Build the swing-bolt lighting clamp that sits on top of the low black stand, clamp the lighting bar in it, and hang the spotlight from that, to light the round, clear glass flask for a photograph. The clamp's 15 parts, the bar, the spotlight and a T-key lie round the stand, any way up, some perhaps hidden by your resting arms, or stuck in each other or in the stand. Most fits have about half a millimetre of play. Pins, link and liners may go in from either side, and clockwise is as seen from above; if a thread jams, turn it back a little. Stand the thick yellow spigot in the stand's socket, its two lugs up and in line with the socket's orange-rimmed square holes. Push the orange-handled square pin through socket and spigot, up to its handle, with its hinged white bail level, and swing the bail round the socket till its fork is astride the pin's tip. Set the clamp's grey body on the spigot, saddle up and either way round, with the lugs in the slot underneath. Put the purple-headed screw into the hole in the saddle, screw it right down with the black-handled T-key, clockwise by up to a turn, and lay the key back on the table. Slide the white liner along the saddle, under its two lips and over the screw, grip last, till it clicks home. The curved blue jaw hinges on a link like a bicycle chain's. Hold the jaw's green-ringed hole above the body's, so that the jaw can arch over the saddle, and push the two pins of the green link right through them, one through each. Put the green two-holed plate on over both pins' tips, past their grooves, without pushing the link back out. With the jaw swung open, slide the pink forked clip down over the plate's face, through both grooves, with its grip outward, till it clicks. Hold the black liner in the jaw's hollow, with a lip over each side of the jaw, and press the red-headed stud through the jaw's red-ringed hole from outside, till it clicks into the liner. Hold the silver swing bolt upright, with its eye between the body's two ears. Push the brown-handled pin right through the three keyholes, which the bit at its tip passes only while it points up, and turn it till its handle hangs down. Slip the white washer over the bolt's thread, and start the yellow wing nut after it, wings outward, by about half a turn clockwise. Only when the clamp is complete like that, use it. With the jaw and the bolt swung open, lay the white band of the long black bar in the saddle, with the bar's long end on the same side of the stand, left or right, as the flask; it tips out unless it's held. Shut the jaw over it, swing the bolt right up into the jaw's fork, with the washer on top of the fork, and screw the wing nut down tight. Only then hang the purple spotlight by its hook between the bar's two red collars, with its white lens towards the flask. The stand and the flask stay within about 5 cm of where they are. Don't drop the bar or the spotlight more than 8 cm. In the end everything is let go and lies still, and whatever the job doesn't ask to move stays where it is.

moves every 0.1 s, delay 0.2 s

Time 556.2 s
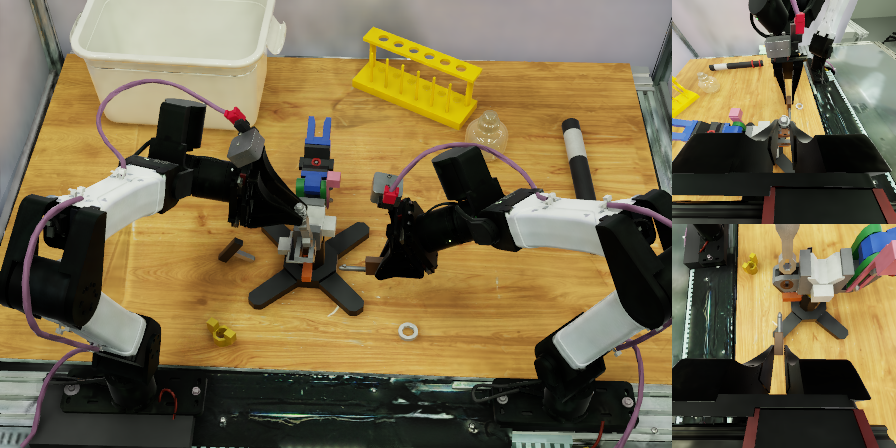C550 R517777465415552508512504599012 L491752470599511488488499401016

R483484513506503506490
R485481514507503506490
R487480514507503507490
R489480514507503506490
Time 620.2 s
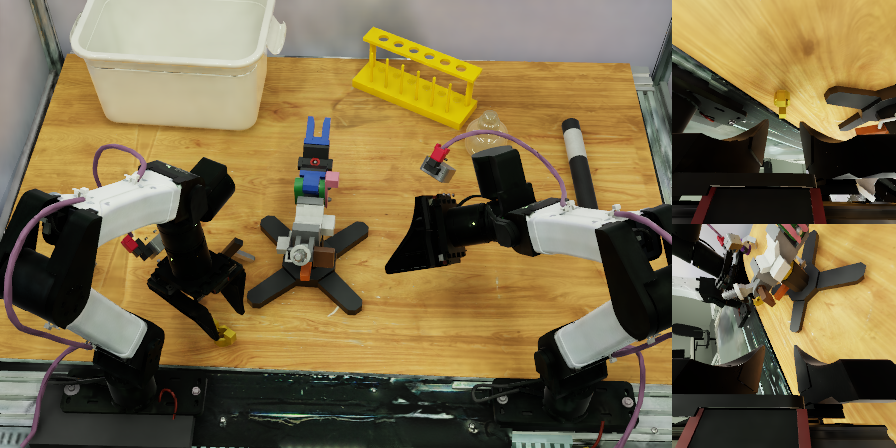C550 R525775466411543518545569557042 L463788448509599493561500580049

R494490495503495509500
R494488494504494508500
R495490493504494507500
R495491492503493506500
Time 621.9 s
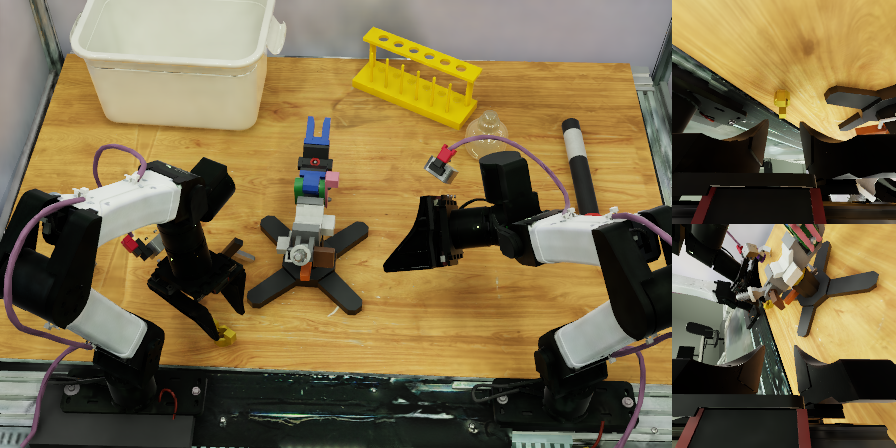C550 R523772464407534515536571561042 L463788448509599493561500580049

R501502500 L499509501500499500500
R501502500 L497516501500498500500
R501502501 L496522500500497500500
L496522500499497500500
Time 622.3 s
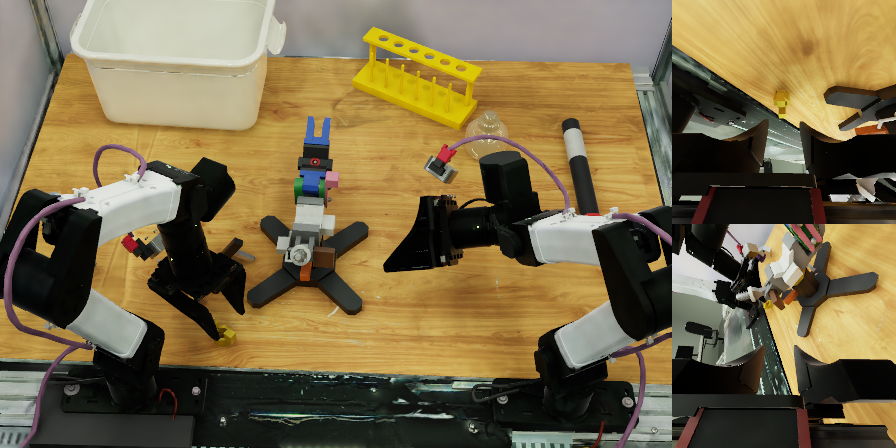C550 R523772464407534515536571561042 L463789448510599494561499580049

L497518502500496500500
L499514504500497499500
L500513503
L500513502
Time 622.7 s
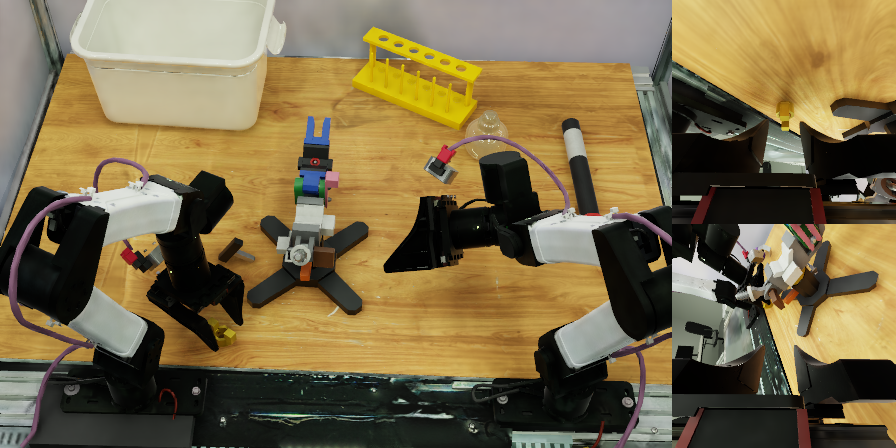C550 R523773464407535515536571561042 L462794448509599494559499580049

L500513501
L499512500
L499509501
L499507500
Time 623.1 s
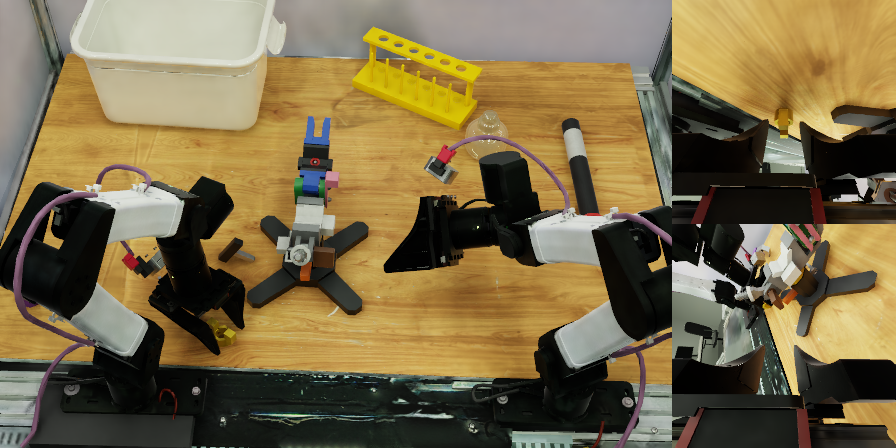C550 R523773465408535516537570561042 L463797448510599494559499581049

L499505500
L499504499
L498503498
L498503498
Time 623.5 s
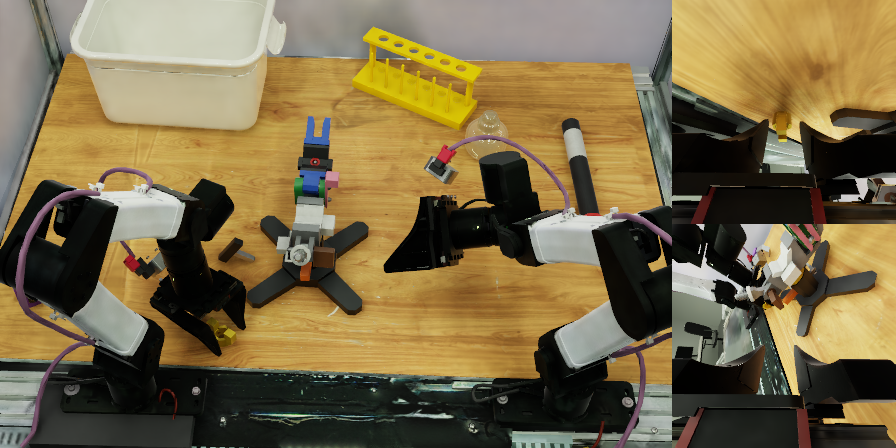C550 R523773465408535516537570561042 L463798448510599495559498581049

L498503498
L498502499
hold
hold
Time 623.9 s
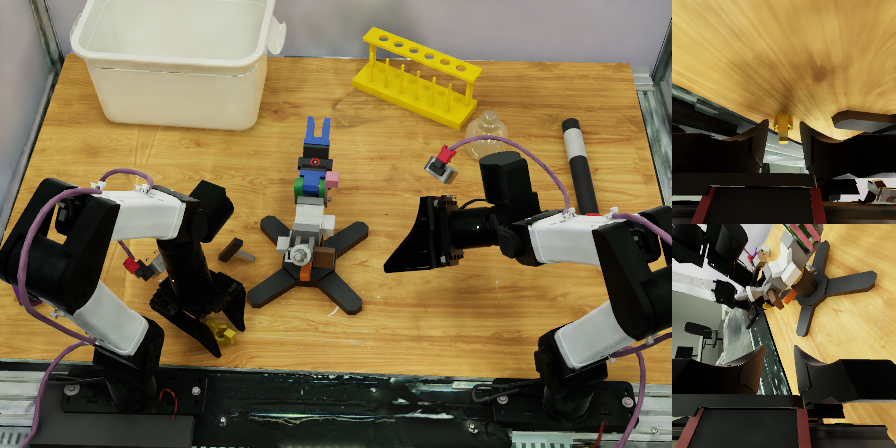C550 R523773465408535516537570561042 L463799448510599494558499581049

hold
L500500500500500500460
L500500500501500500460
L500500500500500500463
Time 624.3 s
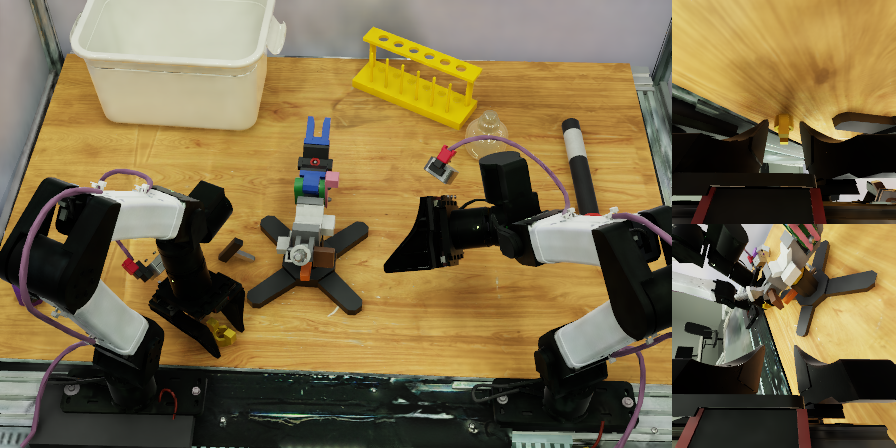C550 R523773465408535516537571561042 L462799448510599493558499581037

L500500500500500500474
L500500500500500500474
L500500500500500500474
hold
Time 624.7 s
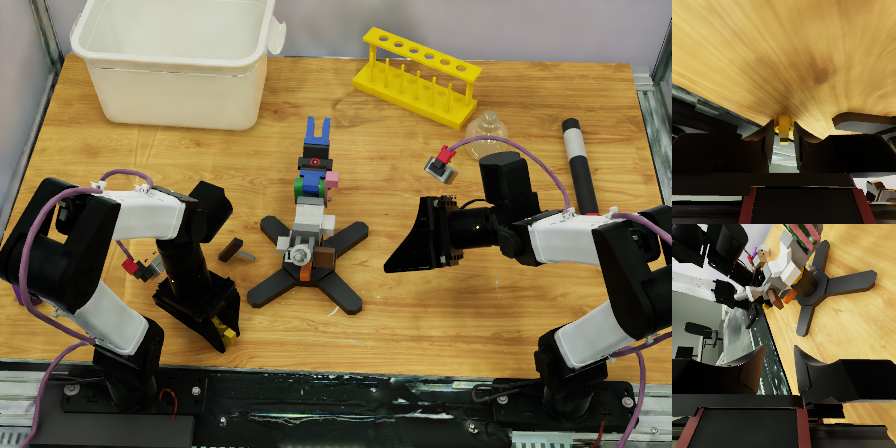C550 R523773465408535516537571560042 L462799448510599494558499581027

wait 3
L500478500
L500456500501501500490
L507436501505504501490
L515425503509507501490
L520430497511511503490
L520438494511512506490
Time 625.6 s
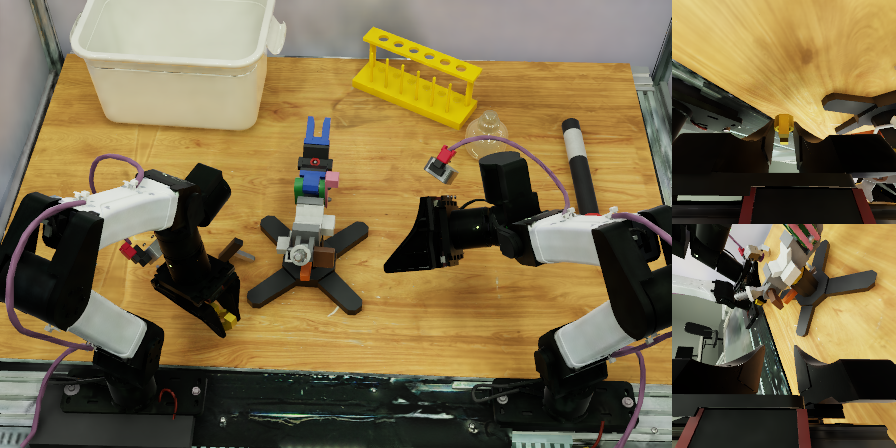C550 R523773465408535516537571560042 L466784451513599501560491580027

L520446497514512507490
L521449502517511507490
L522456506519511507490
L523461508520511507490
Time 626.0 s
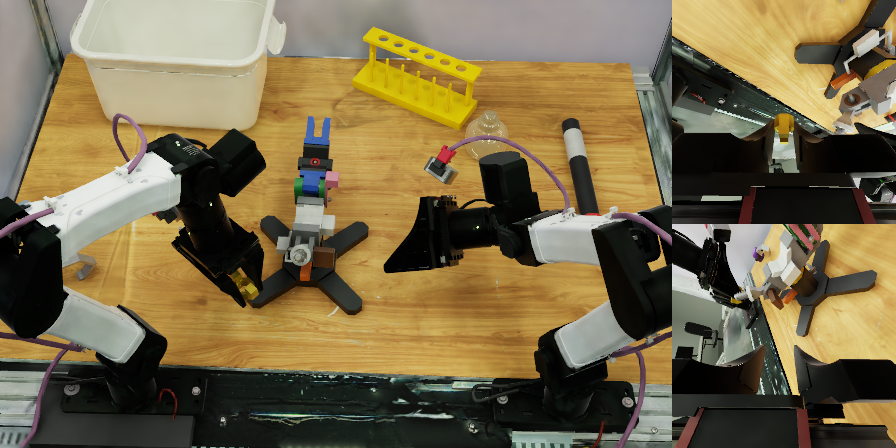C550 R523773465408535516537571560042 L475767448513598511573483567027

L524467511521511506490
L524470513522511505490
L523477514522510504490
L523482514522510503490
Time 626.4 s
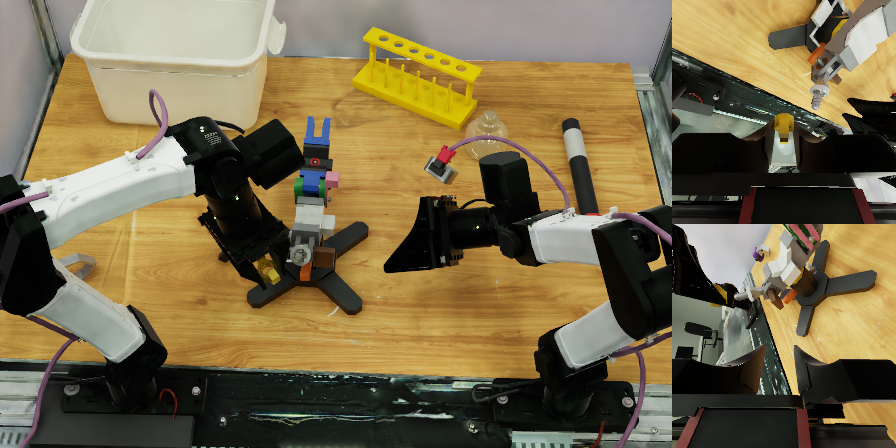C550 R523773465408535516537571560042 L484757448512596526584476550027

L516487514517506502490
L514494515514504500490
L512498516512502498490
L512501515511503498490
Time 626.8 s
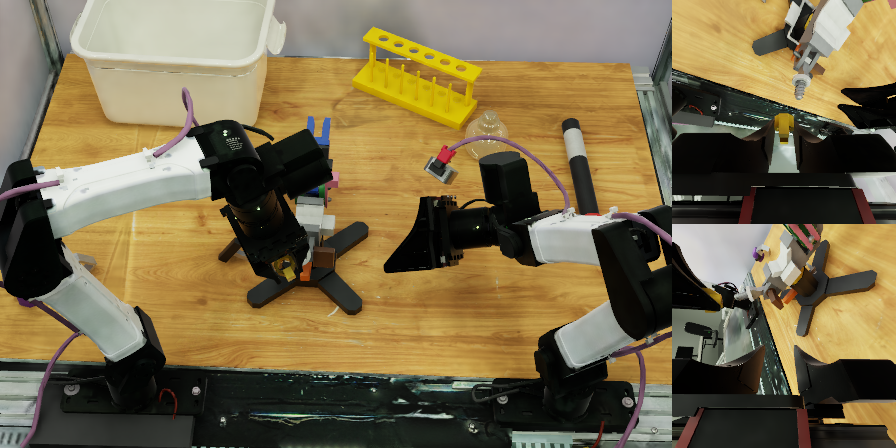C550 R523773465408535516537571560042 L488756448510593534588476541027

L510503512510503499490
L507504512508503500490
L506503512507503500490
L505504513506503500490
